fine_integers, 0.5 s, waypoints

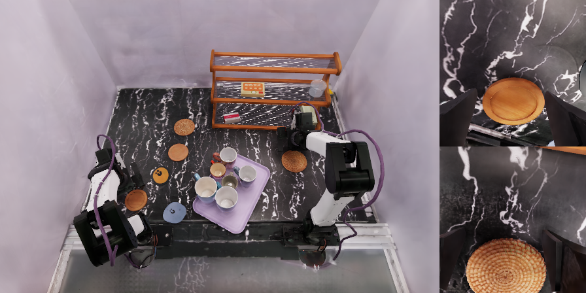R 376 -288 19, 56 2 -83, 3 -100 -1, 90. L 169 388 32, 28 15 -95, 48 -88 1, 86. Camera -185 0 942, 52 3 -85, 0 -100 -3
37622,-28764,1872,-29910,-394,-9086,8977,16890,38787,3152,-29359,-7569,-4744,8560

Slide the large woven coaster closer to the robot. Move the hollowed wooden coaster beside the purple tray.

35691,-28677,987,-29935,-606,-8976,8978,17359,38830,1768,-29324,-7222,-4979,8552
